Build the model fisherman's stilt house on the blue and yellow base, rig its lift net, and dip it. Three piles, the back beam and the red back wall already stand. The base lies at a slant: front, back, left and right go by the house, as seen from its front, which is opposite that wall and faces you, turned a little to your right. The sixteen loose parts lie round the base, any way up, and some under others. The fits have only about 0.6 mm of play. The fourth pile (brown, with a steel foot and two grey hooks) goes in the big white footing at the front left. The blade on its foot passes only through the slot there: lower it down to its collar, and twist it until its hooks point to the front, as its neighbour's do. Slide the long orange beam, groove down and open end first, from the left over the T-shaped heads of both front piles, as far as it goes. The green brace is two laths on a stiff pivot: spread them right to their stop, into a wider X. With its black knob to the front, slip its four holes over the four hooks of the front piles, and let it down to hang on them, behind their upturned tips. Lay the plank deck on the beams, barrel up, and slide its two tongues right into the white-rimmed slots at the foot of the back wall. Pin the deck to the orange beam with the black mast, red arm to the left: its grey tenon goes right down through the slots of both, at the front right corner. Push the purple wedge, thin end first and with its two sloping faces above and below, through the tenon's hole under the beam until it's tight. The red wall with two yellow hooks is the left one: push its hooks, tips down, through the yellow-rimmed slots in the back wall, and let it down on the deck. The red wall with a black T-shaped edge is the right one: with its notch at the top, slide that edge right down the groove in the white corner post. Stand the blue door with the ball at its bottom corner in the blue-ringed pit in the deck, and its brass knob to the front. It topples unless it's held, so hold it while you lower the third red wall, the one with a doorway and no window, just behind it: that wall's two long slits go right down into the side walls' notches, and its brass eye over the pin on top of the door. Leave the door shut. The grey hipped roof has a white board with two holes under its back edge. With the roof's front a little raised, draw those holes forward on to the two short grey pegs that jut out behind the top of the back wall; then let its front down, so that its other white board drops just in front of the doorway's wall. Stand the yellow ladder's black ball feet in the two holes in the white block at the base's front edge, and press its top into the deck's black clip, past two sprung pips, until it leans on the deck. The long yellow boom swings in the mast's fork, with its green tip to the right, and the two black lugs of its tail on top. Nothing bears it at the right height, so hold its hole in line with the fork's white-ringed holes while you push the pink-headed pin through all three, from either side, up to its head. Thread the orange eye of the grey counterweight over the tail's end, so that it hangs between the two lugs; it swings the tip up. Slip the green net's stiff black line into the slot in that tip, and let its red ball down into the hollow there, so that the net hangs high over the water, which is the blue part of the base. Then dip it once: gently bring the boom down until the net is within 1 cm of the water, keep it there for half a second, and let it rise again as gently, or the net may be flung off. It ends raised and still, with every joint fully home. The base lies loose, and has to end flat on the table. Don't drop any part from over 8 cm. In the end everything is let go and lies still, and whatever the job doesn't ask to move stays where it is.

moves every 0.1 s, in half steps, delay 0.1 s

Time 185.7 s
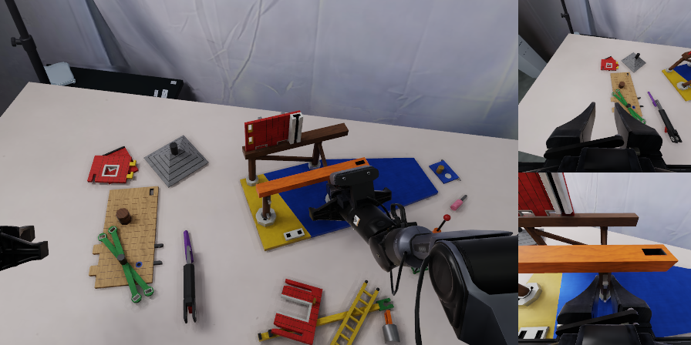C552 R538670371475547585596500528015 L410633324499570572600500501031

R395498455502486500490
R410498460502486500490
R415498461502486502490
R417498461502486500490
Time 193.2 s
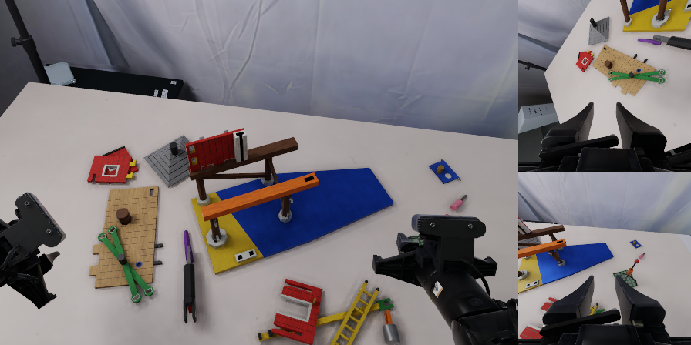C552 R563640324504557582600499496035 L416645324501579561558549435037

R575496427486528511500 L507508505500528522500
R564494424486524511500 L505510505498528523500
R557490426487524508500 L507510505498528523500
R548486423489522506500 L507510503500528522500
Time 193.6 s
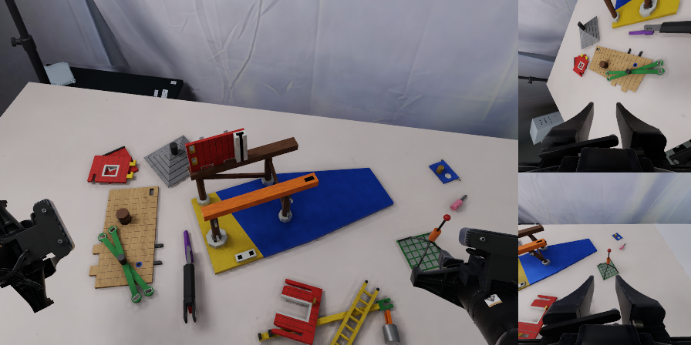C552 R576637314515561578598500481035 L418646324501580560543554427037

R541484418487522506500 L507508505500528522500
R535486417487520504500 L507510505500528522500
R522492413485518507500 L509512505498532527500
R512498413483516509500 L509512505499538529500
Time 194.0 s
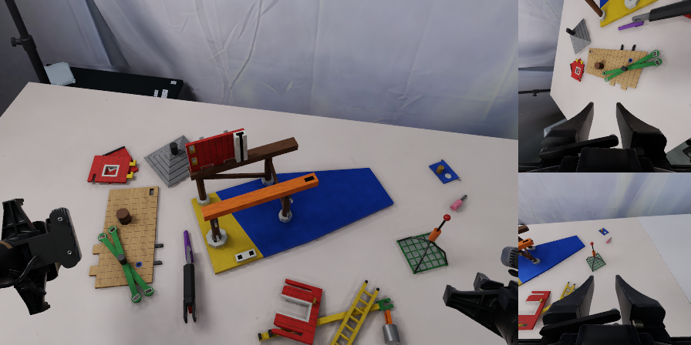C552 R583633302524565572595499470035 L419648324501581559525557421037

R500504439487510508500 L509514505499540531500
R491508469493504509500 L511514506499542531500
R490506488499502508500 L513514506499542531500
R491506493499502508500 L513514506499542531500
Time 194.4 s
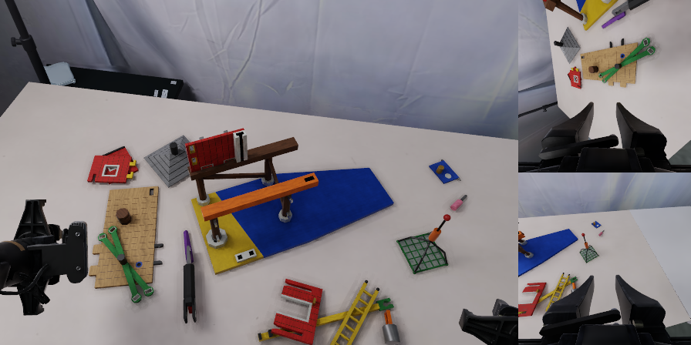C552 R585632293527569567594496466035 L421651325500582557499557418037

R491506495499502508500 L513514506499544531500
R491506495501504508500 L513516506499544531500
R493504497501502506500 L515516506499544531500
R495504497501502506500 L515516506499544531500
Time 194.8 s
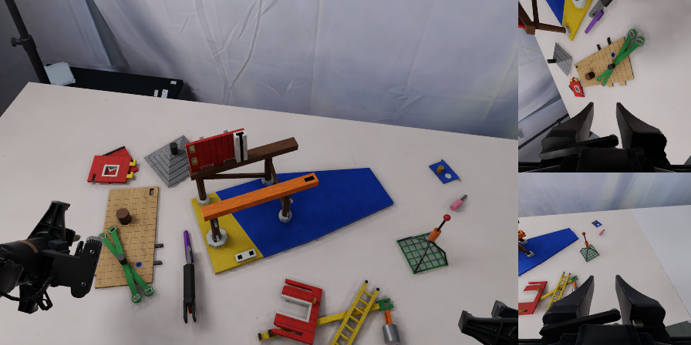C552 R584632293527569567594497466035 L422653325500583556475554420037

R498506498 L515516504499544531500
R498504498 L515516504499544531500
L517516503499544531500
L517516505499544531500
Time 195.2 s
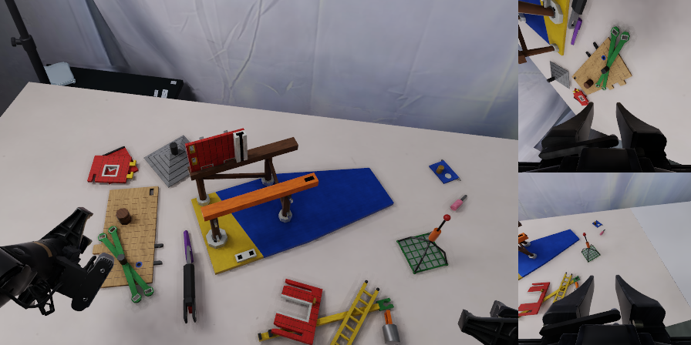C552 R584632293525569568594500465035 L425656326500584555445546430037

L517516503499544529500
L517518503499544529500
L519518503499544529500
L519520503499546529500
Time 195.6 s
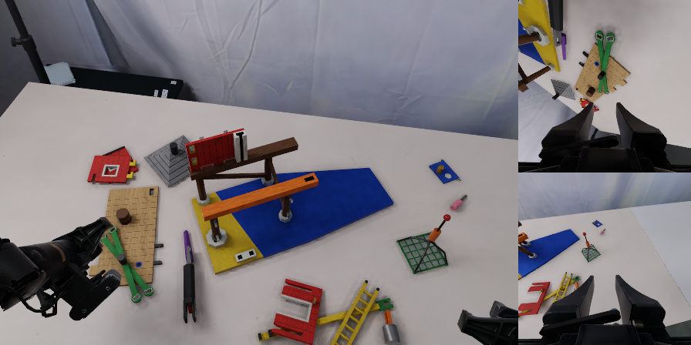C552 R584632293525569568594500465035 L428659326499584554425535444037

L518520501499546529500
L518522501499546529500
L520520501499546529500
L520522501499546529500
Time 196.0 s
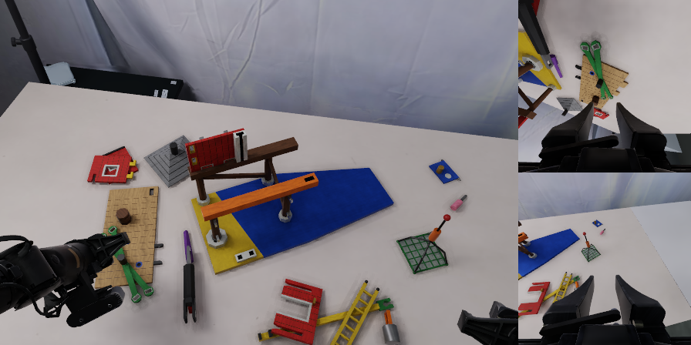C552 R584633293525569567594500465035 L430663326499585552409521464037

L520524501496544527500
L518526501498542527500
L512518502499530518500
L507516505500518510500
